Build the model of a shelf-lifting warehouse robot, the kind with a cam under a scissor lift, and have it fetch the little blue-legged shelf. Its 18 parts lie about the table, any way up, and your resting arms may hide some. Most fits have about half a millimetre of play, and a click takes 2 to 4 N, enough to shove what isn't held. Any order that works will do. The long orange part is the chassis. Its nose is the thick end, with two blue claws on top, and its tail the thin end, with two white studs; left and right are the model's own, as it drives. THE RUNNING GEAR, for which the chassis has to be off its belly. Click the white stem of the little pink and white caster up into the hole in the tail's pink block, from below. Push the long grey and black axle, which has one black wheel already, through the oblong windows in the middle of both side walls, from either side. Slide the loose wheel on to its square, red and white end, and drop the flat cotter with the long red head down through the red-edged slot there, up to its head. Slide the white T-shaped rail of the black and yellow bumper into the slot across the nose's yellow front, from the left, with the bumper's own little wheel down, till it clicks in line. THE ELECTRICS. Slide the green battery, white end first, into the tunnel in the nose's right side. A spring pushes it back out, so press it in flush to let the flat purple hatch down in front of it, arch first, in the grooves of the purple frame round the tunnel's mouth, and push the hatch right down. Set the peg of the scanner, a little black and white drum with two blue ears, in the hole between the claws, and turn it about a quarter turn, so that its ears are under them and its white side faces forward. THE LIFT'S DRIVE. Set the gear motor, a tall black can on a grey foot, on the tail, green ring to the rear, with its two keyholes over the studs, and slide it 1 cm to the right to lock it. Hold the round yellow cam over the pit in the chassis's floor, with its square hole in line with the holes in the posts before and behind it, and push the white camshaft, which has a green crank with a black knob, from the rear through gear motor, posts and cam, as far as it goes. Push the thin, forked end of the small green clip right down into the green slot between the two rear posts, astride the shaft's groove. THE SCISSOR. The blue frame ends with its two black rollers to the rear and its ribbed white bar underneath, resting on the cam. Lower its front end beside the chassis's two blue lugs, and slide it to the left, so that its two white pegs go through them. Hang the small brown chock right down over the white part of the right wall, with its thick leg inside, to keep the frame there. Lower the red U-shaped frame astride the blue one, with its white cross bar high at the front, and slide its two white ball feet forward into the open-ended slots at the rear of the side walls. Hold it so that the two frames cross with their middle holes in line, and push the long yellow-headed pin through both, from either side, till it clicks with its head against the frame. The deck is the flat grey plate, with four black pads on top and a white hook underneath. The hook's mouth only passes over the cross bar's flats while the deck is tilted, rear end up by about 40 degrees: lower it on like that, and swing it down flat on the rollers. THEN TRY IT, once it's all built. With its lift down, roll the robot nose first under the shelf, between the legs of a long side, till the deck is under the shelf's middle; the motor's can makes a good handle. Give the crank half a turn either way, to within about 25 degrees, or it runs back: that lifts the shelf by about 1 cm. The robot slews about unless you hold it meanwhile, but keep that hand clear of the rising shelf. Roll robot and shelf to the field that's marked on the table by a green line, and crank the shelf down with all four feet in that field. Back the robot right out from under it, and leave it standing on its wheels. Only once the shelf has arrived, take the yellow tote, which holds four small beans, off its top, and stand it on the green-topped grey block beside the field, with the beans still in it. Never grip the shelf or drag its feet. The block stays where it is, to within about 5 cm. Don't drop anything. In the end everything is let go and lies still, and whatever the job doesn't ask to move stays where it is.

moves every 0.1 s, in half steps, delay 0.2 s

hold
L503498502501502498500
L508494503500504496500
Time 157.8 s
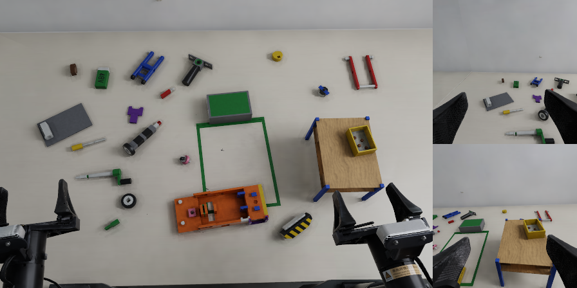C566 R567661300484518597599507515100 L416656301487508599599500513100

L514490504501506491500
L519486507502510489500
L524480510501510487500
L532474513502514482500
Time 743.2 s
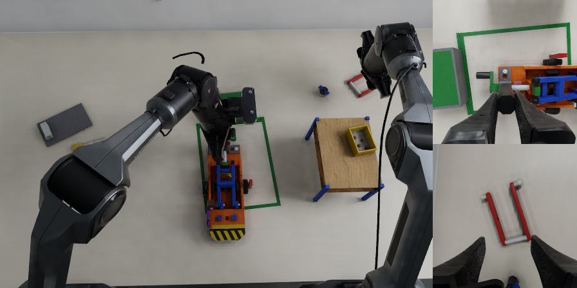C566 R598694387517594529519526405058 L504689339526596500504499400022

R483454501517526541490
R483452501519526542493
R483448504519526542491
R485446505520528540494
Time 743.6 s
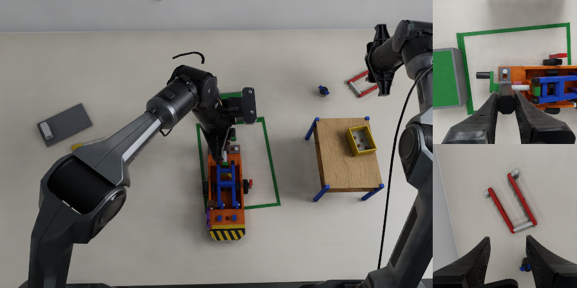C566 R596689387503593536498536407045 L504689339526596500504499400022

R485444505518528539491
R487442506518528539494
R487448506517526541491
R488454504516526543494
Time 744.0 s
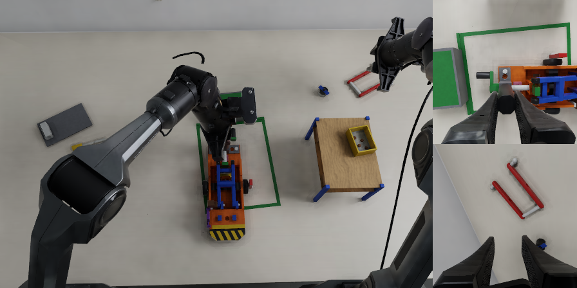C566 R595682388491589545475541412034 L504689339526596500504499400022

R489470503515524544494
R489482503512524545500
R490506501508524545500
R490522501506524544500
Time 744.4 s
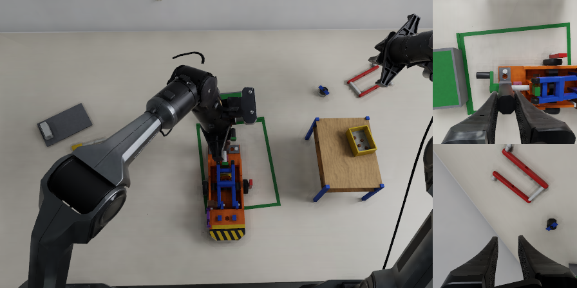C566 R595677389480582553453540421026 L504689339526596500504499400022

R492546497503524542500
R494564494498524541500
R499576490495526539500
R503574488494526536500
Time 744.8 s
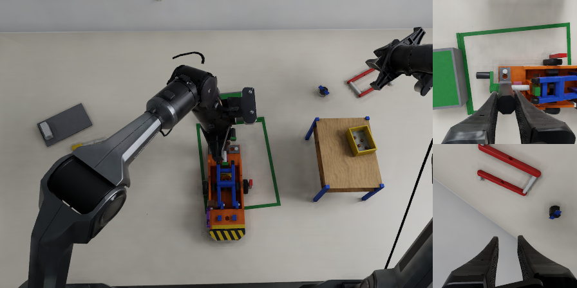C566 R595681388470576558434528430025 L504689339526596500504499400022

R504554490497522528500
R503542492498518522500
R501532494498516518500
R501530494498514515500
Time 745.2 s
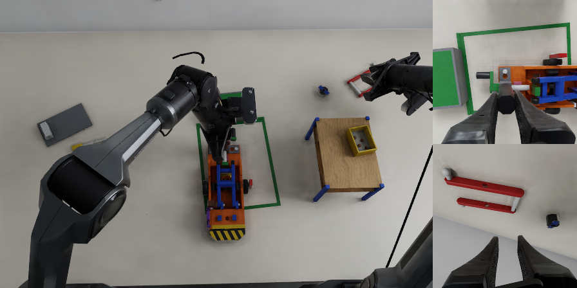C566 R596693386465572560422513439025 L504689339526596500504499400022

R501528494497512512500
R499518494499508509500
R499514494499508509500
R499512494499508509500
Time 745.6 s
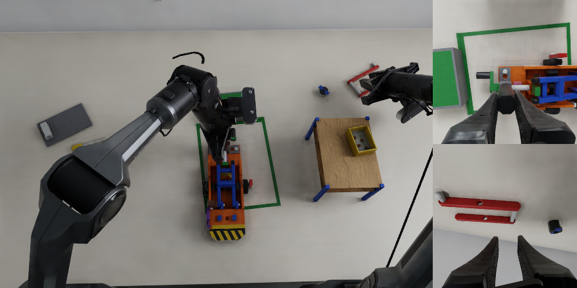C566 R597698385465571561417506445025 L504689339526596500504499400022

R499514494499508509500
R500516493499508509500
R500518493499508509500
R498512496499506506500
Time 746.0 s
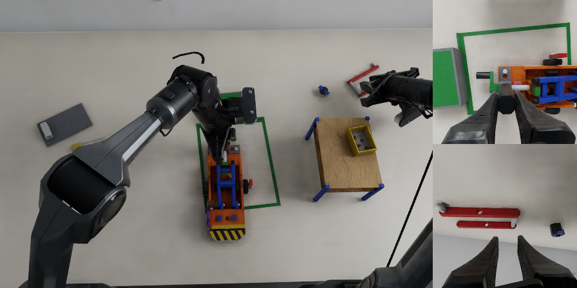C566 R598700384466571562414504449025 L504689339526596500504499400022

R497506498
R496502500
R494500499
R494500499
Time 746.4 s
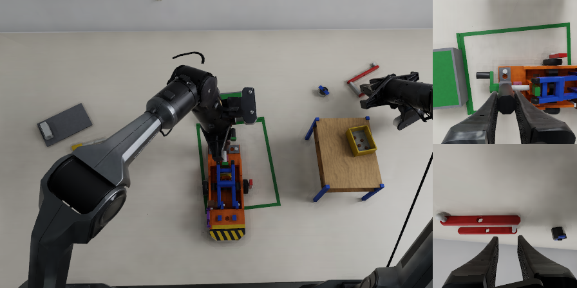C566 R598702383467571562413502451025 L504689339526596500504499400022

R494500499
R494500499
R496498500
R497498501
hold
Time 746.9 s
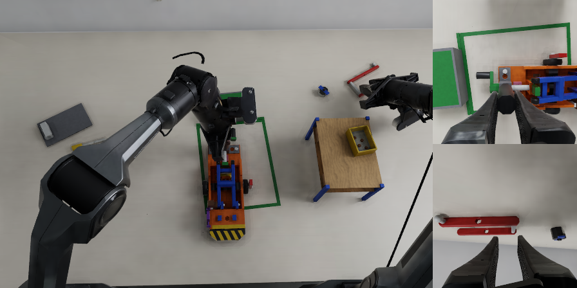C566 R598703383466571562412501452025 L504689339526596500504499400022

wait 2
R487508506502494501500
R479516508503492502500
R478518510503492502500
R477516514503492502500
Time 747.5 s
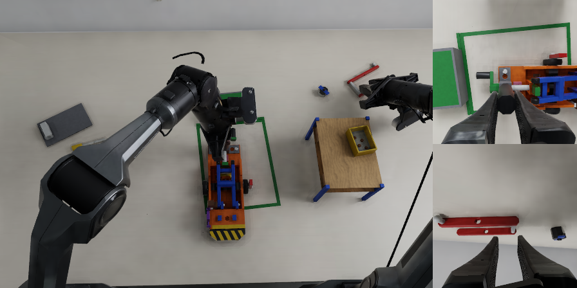C566 R598703383466570562413501451025 L504689339526596500504499400022

R481512516
R485510517
R488510516
R491508515
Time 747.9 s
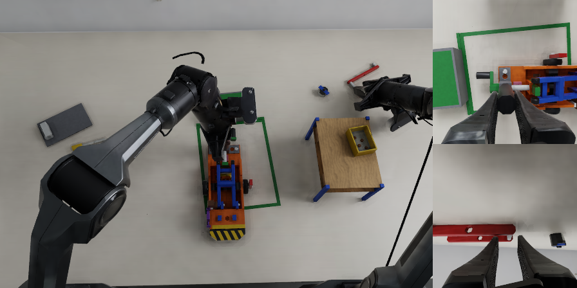C566 R595706385464569562414500449025 L504689339526596500504499400022

R492508514
R493506515
R494502513
R496500510
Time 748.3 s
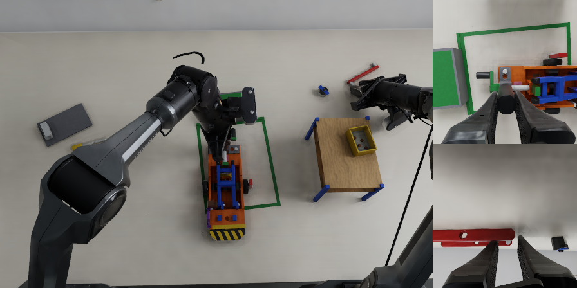C566 R594708386463569562414500449025 L504689339526596500504499400022

R497498508500500500476
R500498507500502500476
R500498507500502500489
R500500504
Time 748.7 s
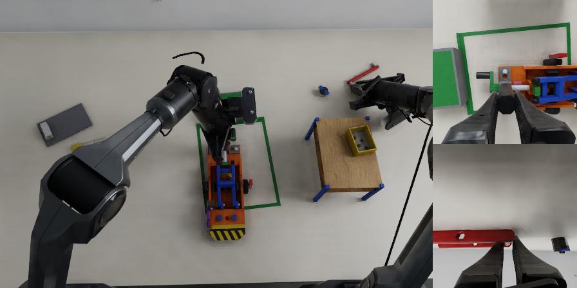C566 R593709387462569562414500448009 L504689339526596500504499400022

R500500504
hold
hold
hold
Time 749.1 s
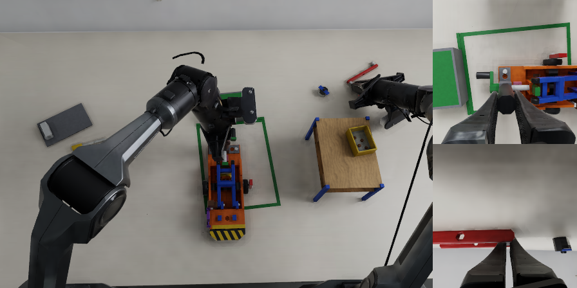C566 R593709387463569562414500449005 L504689339526596500504499400022

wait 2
R500492500
R499482502
R500456512505506503496
R502432520509514505496
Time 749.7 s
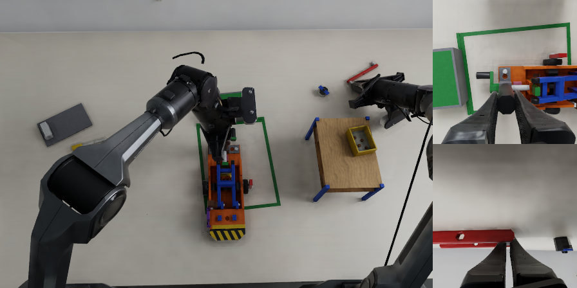C566 R593709387463569562414500449005 L504689339526596500504499400022

R503396533515524509496
R504372543519534514496
R504358543522538521496
R504356540522540525496
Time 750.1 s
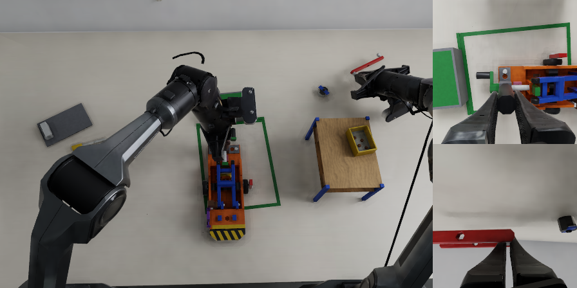C566 R594699391467566567410500456006 L504689339526596500504499400022

R503356530523538528496
R503356525523538528496
R497354517524534529496
R489354510525532532496
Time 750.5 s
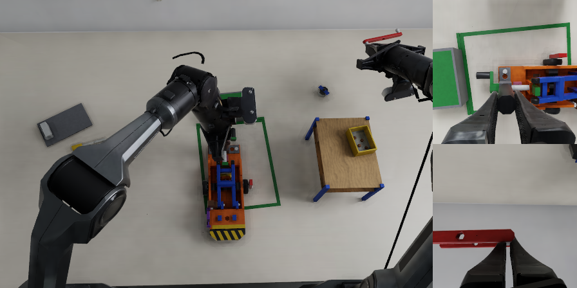C566 R594678397475554580403493475006 L504689339526596500504499400022

R467358496523520528496
R449366483520510524496
R421388468518494513496
R403406459517482503496
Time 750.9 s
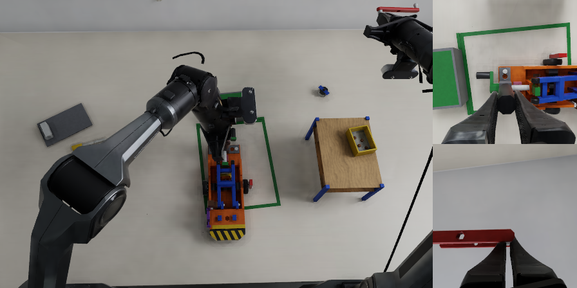C566 R592655399482540590402482488006 L504689339526596500504499400022

R402434456512476496496
R407452457510472492496
R414464456507470488496
R440478468505478491496
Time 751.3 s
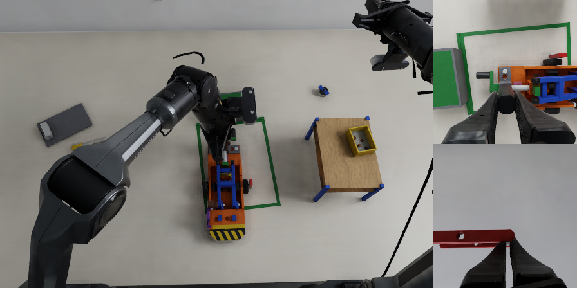C566 R578640394474532591404481479006 L504689339526596500504499400022

R440478463506478490496
R437478457507476488496
R424472448508472486496
R440478460506478490496
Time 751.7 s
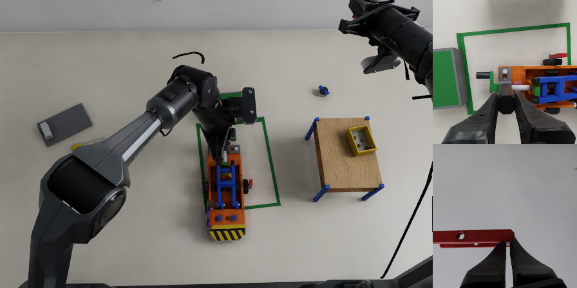C566 R567636390465531588407486467006 L504689339526596500504499400022

R442478457507476488496
R439480450507476488496
R431478441508472486496
R446482455506478490496
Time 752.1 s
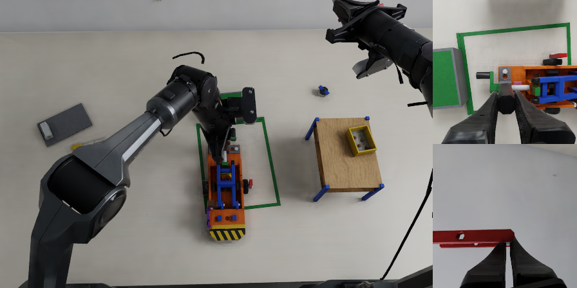C566 R557632384456530585411492456006 L504689339526596500504499400022

R445482452509476489496
R444484446509476489496
R435482434511472486496
R449484450508478491496
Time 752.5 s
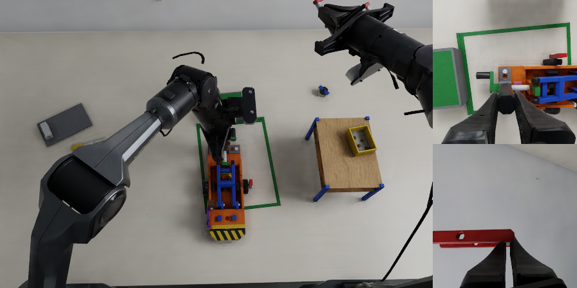C566 R548629377447529580416499445006 L504689339526596500504499400022

R451486446509476489496
R450488441509474489496
R443486429510472487496
R438486422511470486496
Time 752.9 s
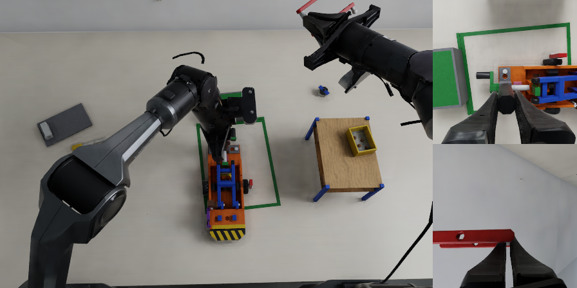C566 R540627369439529574424506436006 L504689339526596500504499400022

R440486418511468486496
R443488418513468487496
R446490417513468487496
R448492414513468487496
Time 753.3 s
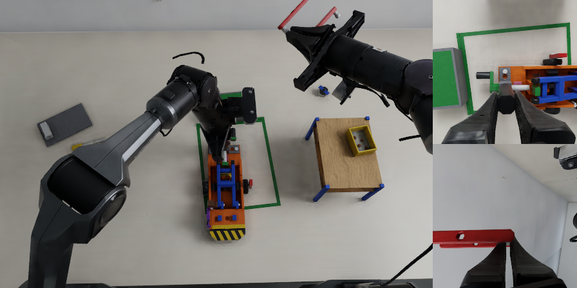C566 R531624358431529566435515425006 L504689339526596500504499400022

R451494416513470487496
R455496413515470488496
R457498410515468488496
R460498412515468488496
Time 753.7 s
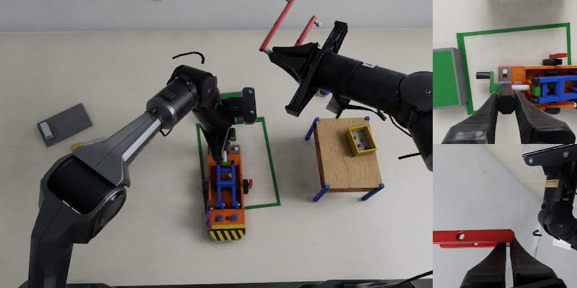C566 R522622346423530556449523417006 L504689339526596500504499400022

R464498410515468488496
R467500409515468488496
R469502410514470490496
R472504408514470490496
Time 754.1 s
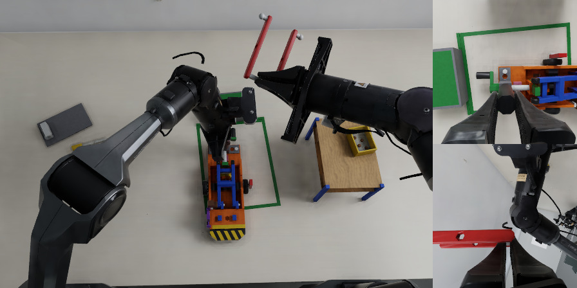C566 R516621332416531545465532412006 L504689339526596500504499400022

R476506405515468491496
R479506409515470491496
R482508407515468491496
R485510406515468491496
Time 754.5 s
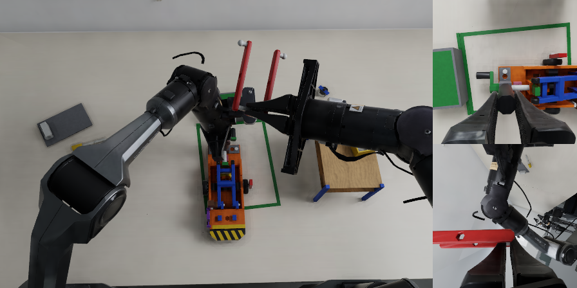C566 R511621318412533533481540410006 L504689339526596500504499400022

R488512410515470491496
R492524410512470488496
R496534411507472488496
R499542410506470487496
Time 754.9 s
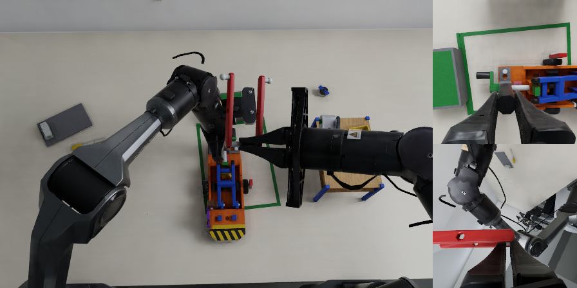C566 R509622305409535522497547412006 L504689339526596500504499400022

R500530436504478490496
R504540444499484490496
R508556446494486487496
R512570439490486482496
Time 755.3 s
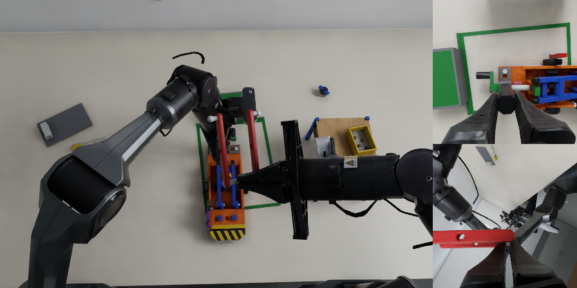C566 R508627293409540510512549414006 L504689339526596500504499400022

R510554454491490488496
R512556458488492485496
R515566460484494483496
R518580455481494481496
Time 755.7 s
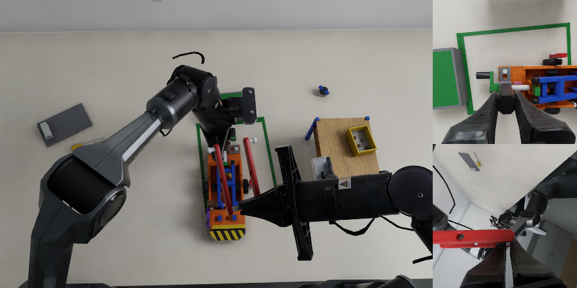C566 R509636285412547503520544412006 L504689339526596500504499400022

R515560465485496486496
R518558464485498486496
R521564462484498483496
R525576456479498480496
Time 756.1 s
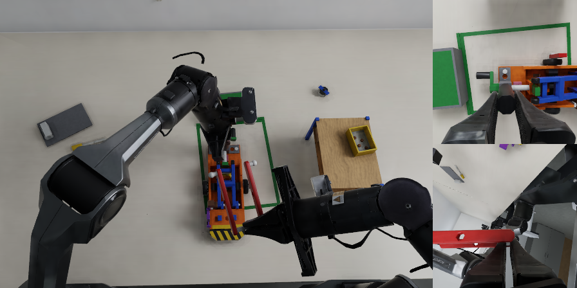C566 R512646280417555497526534410006 L504689339526596500504499400022

R520560468484498483496
R522558464486498484496
R526562462486498482496
R531572453482498480496
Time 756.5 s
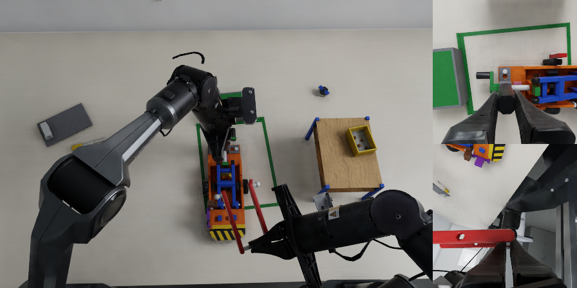C566 R515656274422562490530523407006 L504689339526596500504499400022

R526556466486500484496
R528556466484500483496
R532560463484500481496
R536570457481500477496
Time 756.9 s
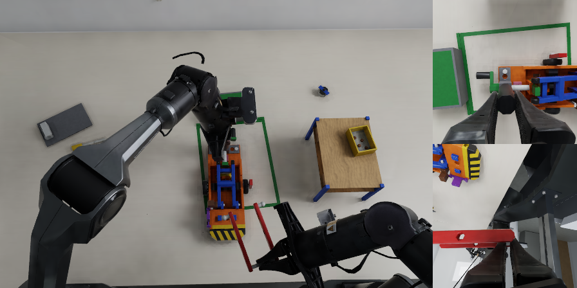C566 R519666268429569484533512406006 L504689339526596500504499400022

R520558487476506478496
R500540519471514482496
R480518551476518490496
R467500572480520497496
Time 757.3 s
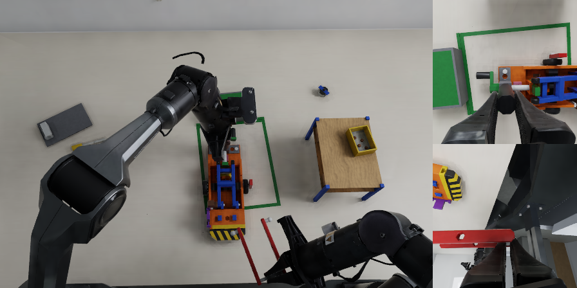C566 R523674264437574477533499406006 L504689339526596500504499400022

R459490581486520503496
R469490558490516505496
R472494560490516505496
R471498566487518506496
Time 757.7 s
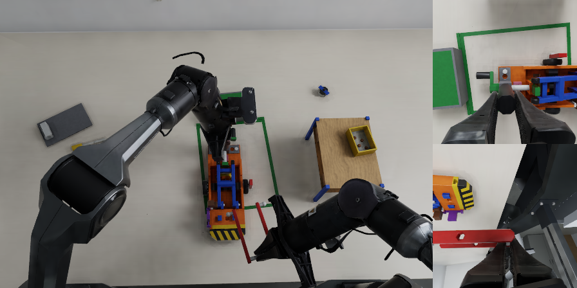C566 R519676274437574475524488404006 L504689339526596500504499400022

R467500580487520506496
R475500560490514505496
R480504563490514505496
R481508568490516505496
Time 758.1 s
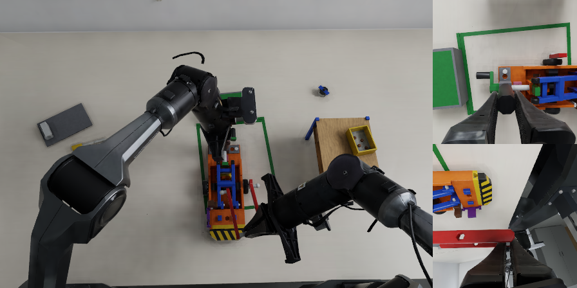C566 R514675285434571477516483403006 L504689339526596500504499400022

R478512581489518507496
R482508559491514506496
R483512558492512505496
R484516556492512505496
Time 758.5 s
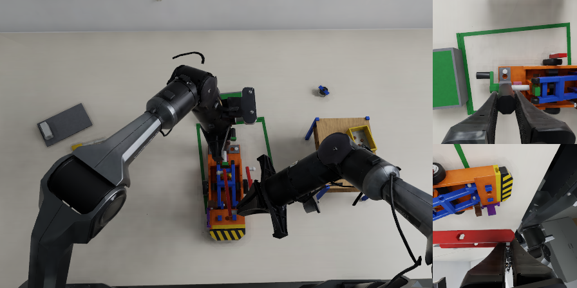C566 R511677296431569478508478403006 L504689339526596500504499400022

R484520556492512505496
R489516545494510506496
R486516531497506505496
R484516523
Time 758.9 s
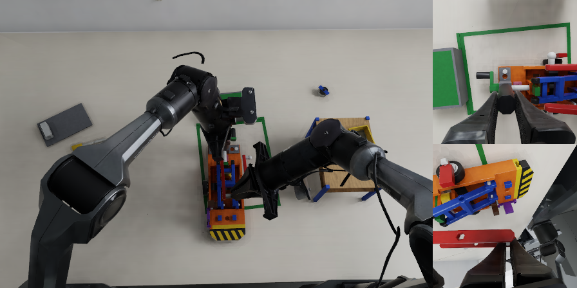C566 R508680304429568480503474403006 L504689339526596500504499400022

R484516518
R484514514
R486510508
R487510506
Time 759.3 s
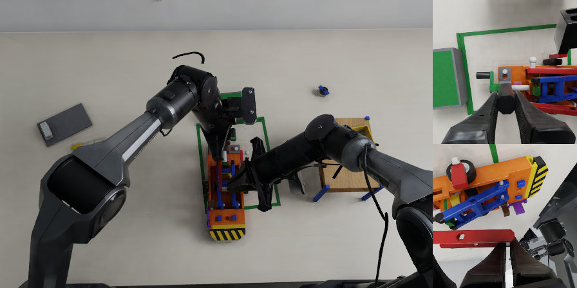C566 R507683308428567481501473404006 L504689339526596500504499400022

R487510506
R486512508
R488510509
R491506506
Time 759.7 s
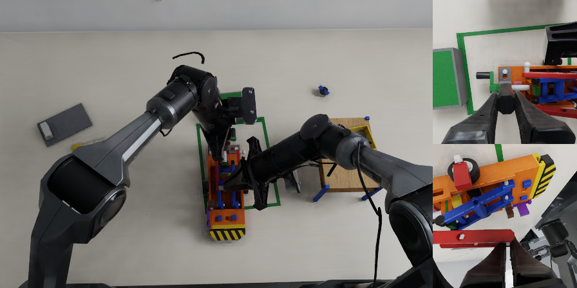C566 R505685309428567481501473404006 L504689339526596500504499400022

R494502501
R496498500
R496498500
hold
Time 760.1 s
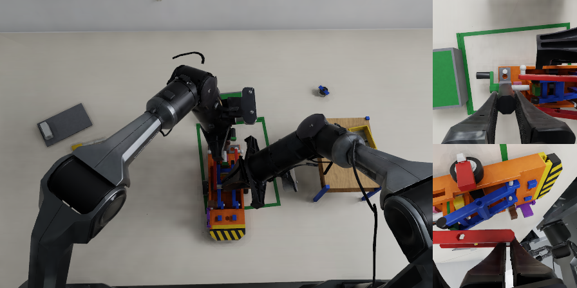C566 R504686310428567481501473404006 L504689339526596500504499400022

hold
hold
hold
hold
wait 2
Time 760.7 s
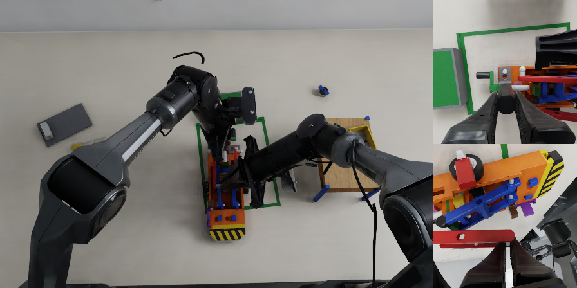C566 R504686311427566481501473404006 L504689339526596500504499400022

R504504498
R507508500498496499496
R507506500
R506504499
R506502499
R506502499
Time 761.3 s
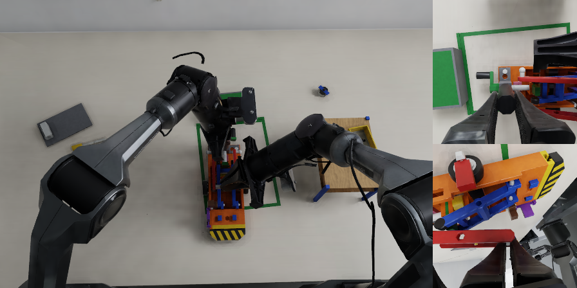C566 R503687310428566480502473404006 L504689339526596500504499400022

R507502500
R507500500
R504500500
hold
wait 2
